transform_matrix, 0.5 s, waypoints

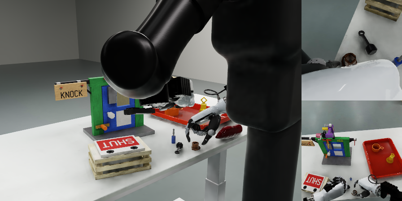R 233 -11 22, -20 73 -65, 96 27 1, 43, tips -28 99 193, -36 169 215, -42 112 160, -63 117 152, -84 123 145. L 266 75 150, 76 -13 -64, -18 -98 0, 36, tips 22 116 189, 23 188 198, 32 129 148, 54 134 141, 75 138 136. Camera -334 658 391, 74 -62 -25, -64 -77 0
right matrix: -0.179 0.964 -0.198 0.233 0.624 0.267 0.734 -0.011 0.760 0.008 -0.650 0.022; gripper: 0.043; thumb: -0.028 0.099 0.193; index: -0.036 0.169 0.215; middle: -0.042 0.112 0.160; ring: -0.063 0.117 0.152; little: -0.084 0.123 0.145
left matrix: 0.630 -0.176 0.757 0.266 -0.116 -0.984 -0.133 0.075 0.768 -0.004 -0.640 0.150; gripper: 0.036; thumb: 0.022 0.116 0.189; index: 0.023 0.188 0.198; middle: 0.032 0.129 0.148; ring: 0.054 0.134 0.141; little: 0.075 0.138 0.136

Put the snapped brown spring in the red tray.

right matrix: -0.175 0.964 -0.201 0.229 0.623 0.267 0.736 0.000 0.763 0.004 -0.647 0.012; gripper: 0.000; thumb: -0.029 0.106 0.192; index: -0.037 0.158 0.215
left matrix: 0.630 -0.177 0.756 0.266 -0.117 -0.984 -0.133 0.075 0.768 -0.005 -0.641 0.150; gripper: 0.035; index: 0.023 0.187 0.198
